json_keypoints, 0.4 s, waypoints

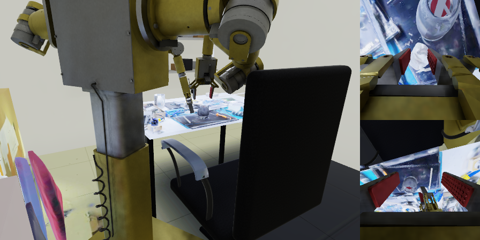R 497 -81 148, 15 14 -98, -70 72 0, 79. L 595 29 50, 13 -23 -96, -86 -52 1, 34. Camera -509 -525 384, 83 47 -31, 50 -87 0
{"right": {"points": [478.8, -98.5, 265.8, 531.8, -116.7, 148.6, 462.3, -45.6, 148.3]}, "left": {"points": [578.6, 57.0, 165.3, 571.2, 15.0, 49.9, 617.9, 43.1, 49.5]}}

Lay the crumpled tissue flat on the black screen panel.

{"right": {"points": [478.8, -98.6, 265.8, 532.0, -117.0, 148.6, 462.1, -45.4, 148.4]}, "left": {"points": [578.2, 56.4, 143.4, 571.6, 15.8, 27.7, 616.7, 42.7, 27.6]}}
